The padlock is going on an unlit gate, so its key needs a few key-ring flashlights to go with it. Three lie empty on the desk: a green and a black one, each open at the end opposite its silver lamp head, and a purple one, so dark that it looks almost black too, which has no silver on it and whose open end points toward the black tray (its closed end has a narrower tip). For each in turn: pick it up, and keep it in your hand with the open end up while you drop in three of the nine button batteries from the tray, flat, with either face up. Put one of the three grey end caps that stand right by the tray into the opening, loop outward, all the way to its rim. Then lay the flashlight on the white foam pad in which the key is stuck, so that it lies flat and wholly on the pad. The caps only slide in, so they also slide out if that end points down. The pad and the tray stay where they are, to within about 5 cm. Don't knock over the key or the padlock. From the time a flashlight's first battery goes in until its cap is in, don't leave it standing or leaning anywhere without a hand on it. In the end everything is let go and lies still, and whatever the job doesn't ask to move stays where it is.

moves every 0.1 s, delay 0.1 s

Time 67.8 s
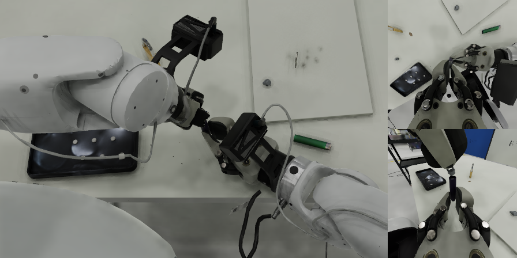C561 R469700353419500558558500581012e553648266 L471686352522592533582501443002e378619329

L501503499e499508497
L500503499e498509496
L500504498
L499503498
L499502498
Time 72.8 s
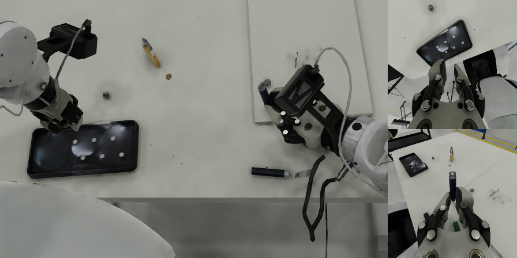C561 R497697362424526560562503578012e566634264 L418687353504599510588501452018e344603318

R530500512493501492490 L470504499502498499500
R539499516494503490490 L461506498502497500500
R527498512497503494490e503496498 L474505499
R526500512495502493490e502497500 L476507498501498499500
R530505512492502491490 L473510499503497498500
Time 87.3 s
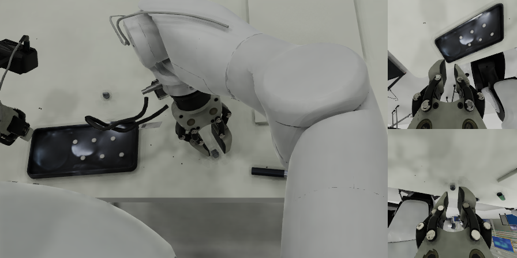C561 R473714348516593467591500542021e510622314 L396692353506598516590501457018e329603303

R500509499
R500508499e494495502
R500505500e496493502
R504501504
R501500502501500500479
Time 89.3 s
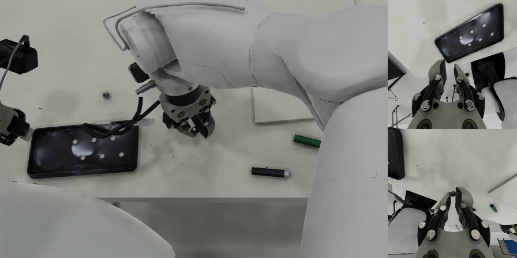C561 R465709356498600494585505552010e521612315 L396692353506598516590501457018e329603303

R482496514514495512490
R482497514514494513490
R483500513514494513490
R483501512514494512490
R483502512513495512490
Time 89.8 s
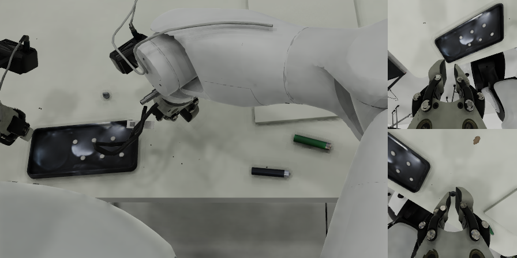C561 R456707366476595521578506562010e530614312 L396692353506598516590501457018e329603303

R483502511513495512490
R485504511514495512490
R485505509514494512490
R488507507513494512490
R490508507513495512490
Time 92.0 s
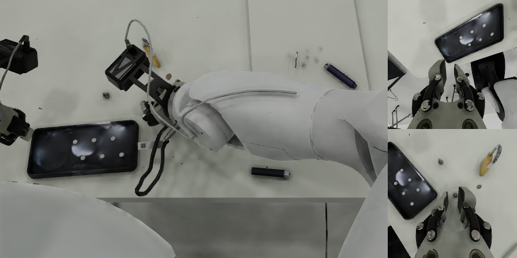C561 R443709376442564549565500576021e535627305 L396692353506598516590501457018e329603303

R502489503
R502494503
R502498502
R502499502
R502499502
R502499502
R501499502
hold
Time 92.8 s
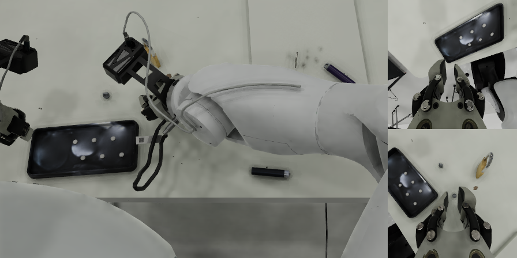C561 R443707376442564550565500576021e536625305 L396692353506598516590501457018e329603303

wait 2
R506494496498497495508
R512488492496494490508
R521485487495491488506
R527488483495490486500
R520493490497495491500
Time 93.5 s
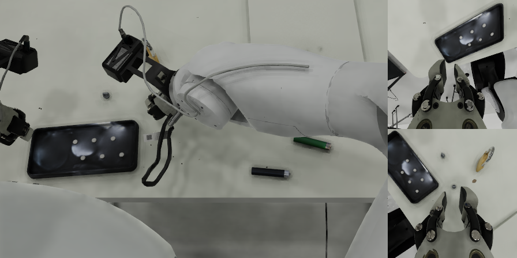C561 R449703371447575539557497582029e540618307 L396692353506598516590501457018e329603303

R519494488497495492500
R526498481496493490500
R528497482496494490500
R529498482496494490500e515491493 L505503500500502500500
R530499480496494490500e516492492 L509505499500503500500
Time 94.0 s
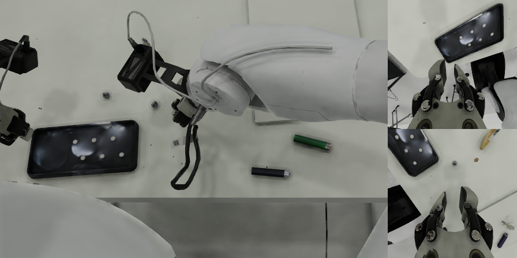C561 R461701363458586528548495588029e546610306 L396693353506598516590501457018e329603303

R530499480496494491500 L511507499500504500500
R518499487498496494500 L507505500500503500500
R520501487498496493500 L509507500500503500500
R527503482496494491500 L513510499500503500500
R533503479495494490500 L517512498499504500500
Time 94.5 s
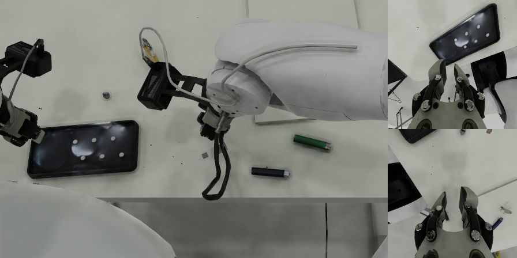C561 R474701354468593519539494592029e551606303 L401695353508598516588501452018e331605306

R520502487498496494500 L511509499
R519503487498496493500 L512511500500502500500
R526506481496494490500 L515515499500503500500
R529507481495493490500e507500494 L516516498500504500500
R525508483495493490500e504502496 L513516498500503500500
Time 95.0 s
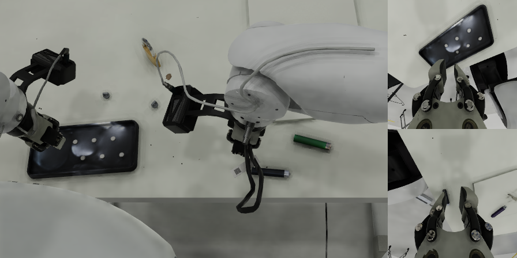C561 R487703346482598510529495596029e554602300 L408701352509598515585501448018e336608310

R520508485496495491500 L511516499500503500500
R516508487496495492500 L508515498
R512507489497495494500 L506511499500502501500
R508507493498497496500 L504509499
R506508495499498497500 L502507500
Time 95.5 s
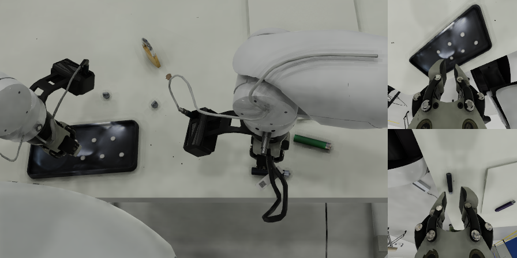C561 R496707340495600502520499598029e555603300 L412707351509598515583501444018e340612313

R505509496499498497500 L501507500500501500500
R504509495498499498500 L501506500
R504508495499499498500 L501506500
R504508495 L501506500500501500500
R504508494499499498500 L501506500
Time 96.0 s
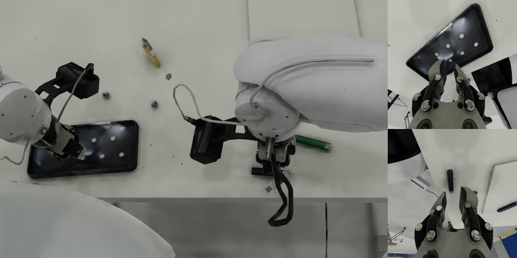C561 R498710339498600501518499598029e554603301 L413710351509598515582501443018e341613314

R502506495 L500504499
R500504497
R500502498
R500502498
R500502498
R500502498
R500501498
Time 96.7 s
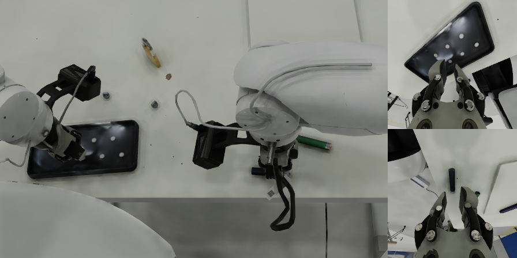C561 R499711337500600501518499598029e554604301 L413711351509598515582501443018e341614314

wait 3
R498506500499499500500 L500505500
R496513501 L500510500
R497515501 L499511500
R499513499 L499510500
R500509500 L500508500
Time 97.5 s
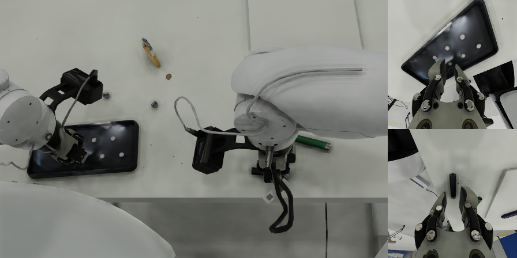C561 R498716337500600500517500599029e552606302 L413714351509598515582501443018e342615314

R499506500 L500507499
R499502501 L500504500
hold
R500501500500500501471 L500500500500501500482
R500501500500500501471 L500500500500501500482
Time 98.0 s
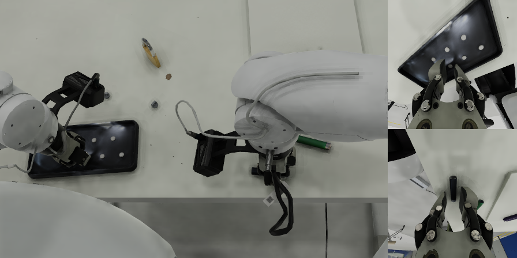C561 R498717337500600500517500599024e551607302 L413716351509598515582501443013e343616314

R501500500500500500482 L500500500500500500492
R501500500500500500489 L500500500500500500494
R501500500500500500489 L500499500500500500494
R501500500500500500489 L500499501500500500494
R501494500 L500496500
R500488500 L500493500
R496480502502501505490 L500486500
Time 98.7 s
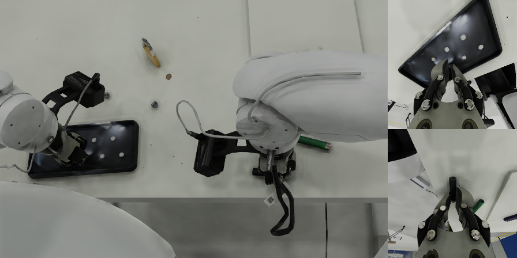C561 R498716337500600499517501599011e553606301 L413715351509599515582501442007e342615314

R492475504504502510490 L500481500
R488475506506503514490 L501479501
R485478506507504517490 L501481501
R481481506508505518490e522505475 L501478501
R479482507507505518490e519508477 L501475501
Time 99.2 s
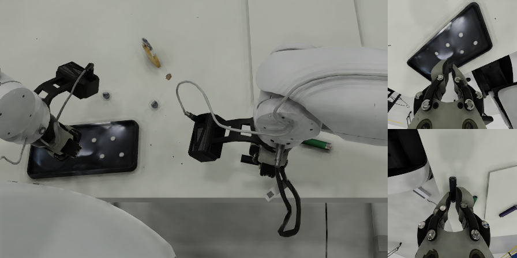C561 R493707339479597509522496598011e560604294 L413707351509599514582501442007e340612314

R474485505506504519490 L501471502
R474487507507504518490 L501469501
R471489506507504518490 L501468501
R469490506506504518490 L502468501e494494496
R468492507506504518490 L504469502e496495497
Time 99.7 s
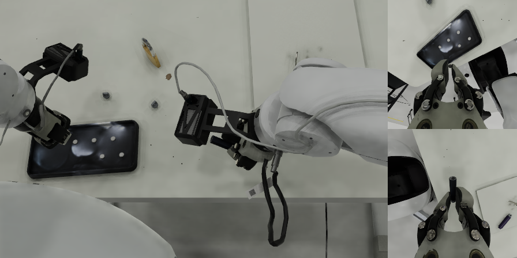C561 R480700343451584524531492595011e566608286 L413694351509599514582501442007e338606313

R468494508507505518490 L507471502
R469496508506505517490 L514476502
R467497506506504517490 L521479503
R467498507507504518490e490527499 L528486503
R467500506506504518490e488530499 L530490504
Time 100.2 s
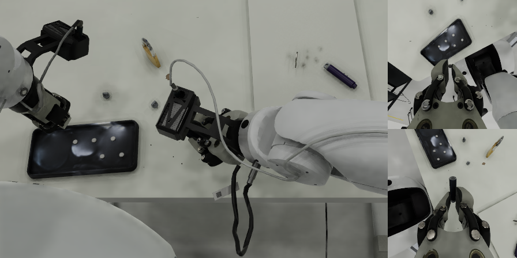C561 R462696349429558540542490590011e563618285 L420681352509599515582501443007e341605316

R469502505505504518490 L530494504
R470502505506504518490 L530496504
R473504505506504517490 L530498503
R476505504505503516490 L528499503
R485504503503502510490 L518499502
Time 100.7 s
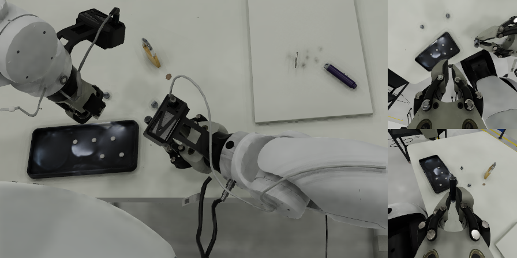C561 R450696352419531550550494586011e556630286 L433680353509598515582501442007e351605323

R488504503504503510490 L515501501
R488500504505503512490 L514502501
R488504501503502511490 L514502501
R493502502502501506490 L508501500
R495503502502502506490 L506503500e506496504
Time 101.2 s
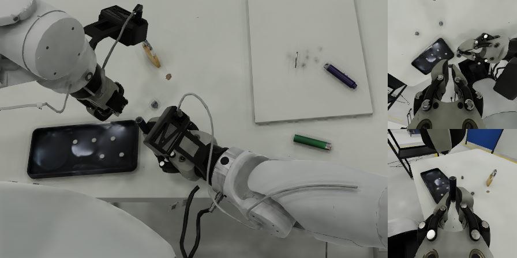C561 R445698353417513554555498584011e549640285 L440681354509598515582501442007e358606326

R495501502503502508490 L506504500e507496504
R493505501503502508490 L506504501
R494504502503502507490 L506503501
R496502501501501504490 L504505500
R498499500 L503507499
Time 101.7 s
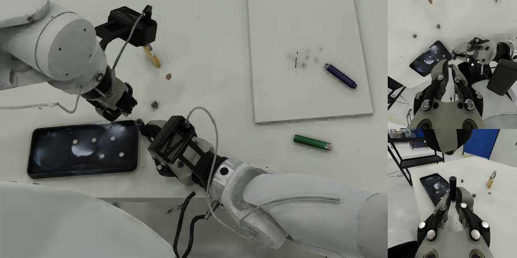C561 R443700354418501557557500582011e543645285 L443682354509598515582501442007e361606328

R498497502 L501506499
R498497502 L501503500
R499497502
R499498501
Re500503496
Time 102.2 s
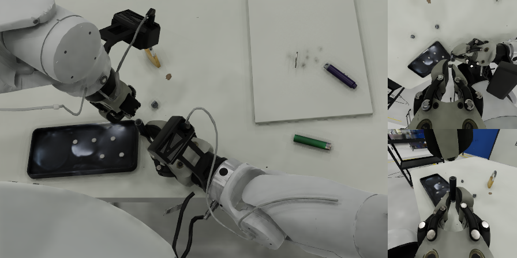C561 R443700354418500557557500582011e543646284 L444684354509599515582501442007e361607328

hold
hold
hold
hold
hold
hold
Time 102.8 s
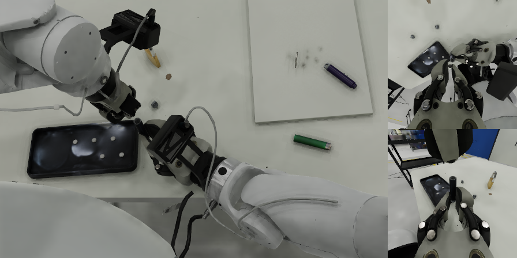C561 R443699354418500557557500582011e543646284 L444684354509598515582501442007e362607328

hold
hold
L502504499
L503507498
L503508497
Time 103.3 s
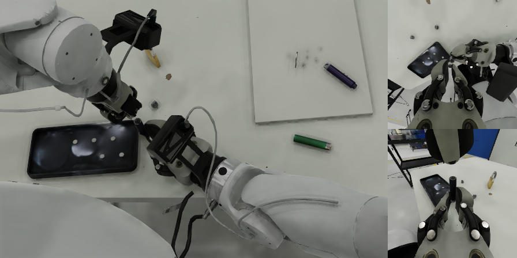C561 R443699354418500557557500582011e543646284 L444685354509598515581501442007e362607328

L501505499
L501505500
L500506500
L500507499
L500506500
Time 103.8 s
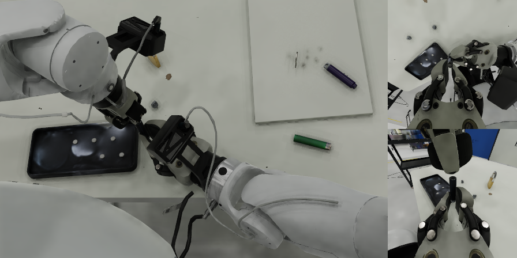C561 R443699354418500557557500582011e543646284 L445688354509598515582501442007e363609328

L500504500
L500502500
hold
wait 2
L500500500500500500514
L500500500500500500512
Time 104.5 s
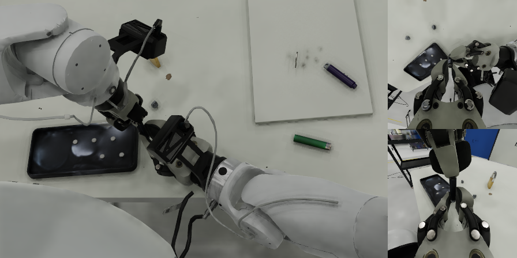C561 R443699354418500557557500582011e543646284 L445689354509598515582501442008e363610328

L500500500500500500510
hold
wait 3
L500496500
L500492500
L486496502500494500500
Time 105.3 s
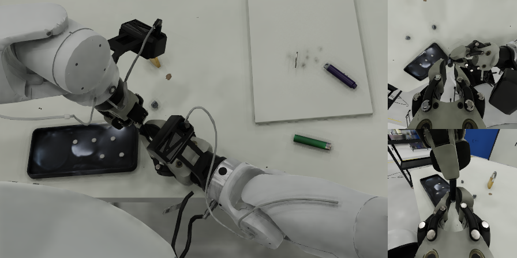C561 R443699354418500557557500582011e543646284 L445689353509599515582501442018e362610327

L473503505500488500500
L466512506499486500500
L467517504499487500500
L467519504499487500500
L479513501499491500500
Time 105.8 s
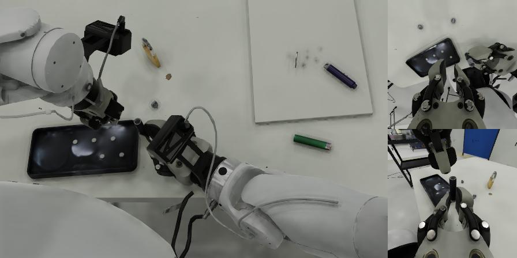C561 R443699354418500557557500582011e543646284 L432693357506598517591501459018e355612323

L481515502500491500500
L480519503500490499500
L476522502499489500500e489517486
L480518502499491500500e492515488
L489511500499494500500
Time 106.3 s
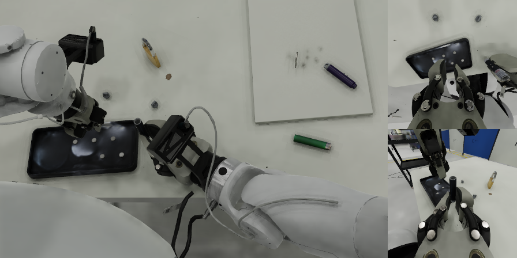C561 R443699354418500557557500582011e543646284 L422702359504598518596501474018e349617318

L493511500499496500500
L495511501
L496511500500498500500
L497509500500497500500
L498507500
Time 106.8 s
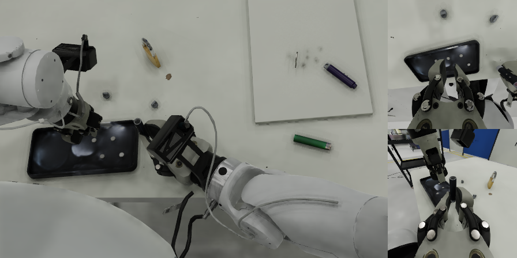C561 R443699354418500557557500582011e543646284 L419707360502598517598501479018e348621316

L498507500
L498506500499498499500
L498507500
L498504500
L499502500
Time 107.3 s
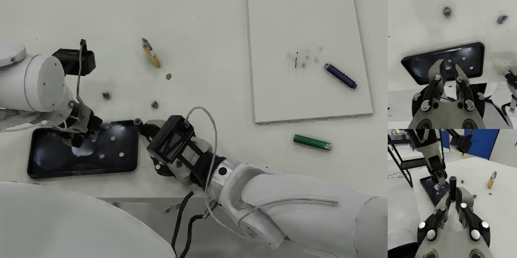C561 R443699354418500557557500582011e543646284 L417711360502599517598501481018e348623315

hold
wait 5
L500508499
L500516498501499501500
L500516497
L500511498
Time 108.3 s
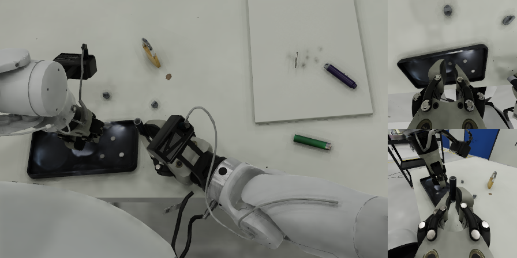C561 R443699354418500557557500582011e543646284 L417714360502598517598501483018e349624315

L499505500
hold
L500500500500501500482
L500500500500501500482
L499501500500500500492
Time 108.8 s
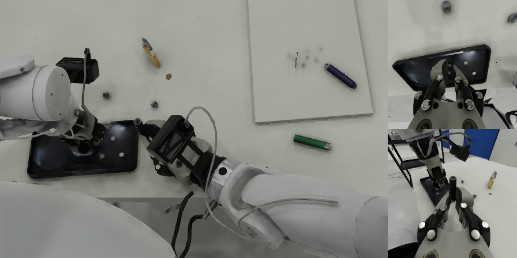C561 R443699354418500557557500582011e543646284 L417716359502598517598501482008e350625314

L499500500500500500495
L499500500500500500495
L499500500500500500495
L500497500
L500493500
L500486500
L500481500
L503471500
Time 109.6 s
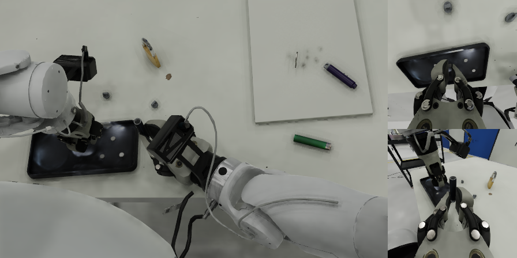C561 R443699354418500557557500582011e543646284 L417713359502599517598501482007e349623315

L505463500
L513456500500506499495
L519452499500512499495
L528455498501516500495
L534460497502517500495e515486515
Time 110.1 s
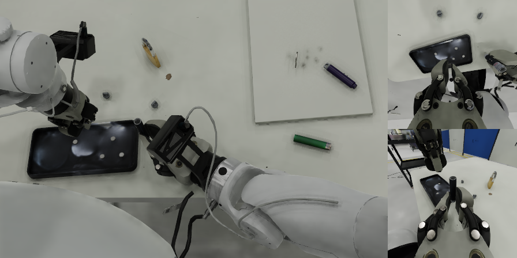C561 R443699354418500557557500582011e543646284 L422694358504599515596501472007e348615318

L539472495501517500495e520494515
L537483495501515499495
L528490496501511499495
L521497497500508500495
L518502497500507500495
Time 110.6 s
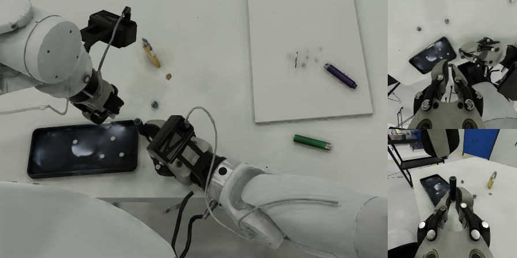C561 R443699354418500557557500582011e543646284 L438684355508599515586501449007e357611325

L516504497500506500495
L513504498500505500495
L509503498500504500495
L505504499e505496503
L504506499e504497503
